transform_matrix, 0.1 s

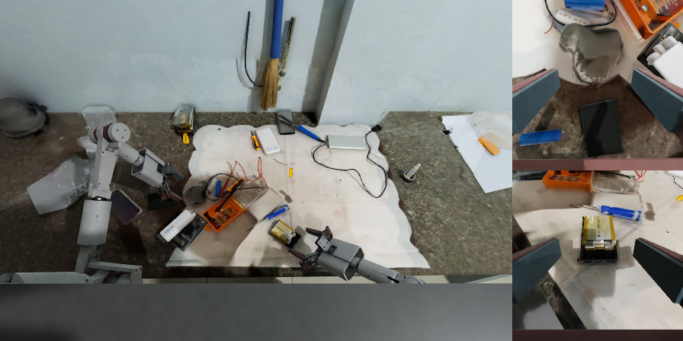R 352 -132 62, 51 58 -64, 75 -66 1, 78. L 535 263 62, 4 -39 -92, -100 -9 -1, 78. Base. Head 0 56. Camera 116 1 806, 55 0 -83, 0 -100 0
right matrix: 0.419 0.751 0.511 0.352 0.482 -0.661 0.575 -0.132 0.769 0.005 -0.639 0.062; gripper: 0.078
left matrix: 0.080 -0.996 0.040 0.535 -0.917 -0.090 -0.388 0.263 0.390 -0.006 -0.921 0.062; gripper: 0.078
base: 0.000 0.000 0.000
head: 0.000 0.979

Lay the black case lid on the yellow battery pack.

right matrix: 0.418 0.751 0.511 0.352 0.482 -0.660 0.576 -0.132 0.770 0.006 -0.638 0.062
left matrix: 0.178 -0.981 0.071 0.526 -0.916 -0.192 -0.352 0.322 0.359 -0.002 -0.933 0.053
head: 0.000 0.977
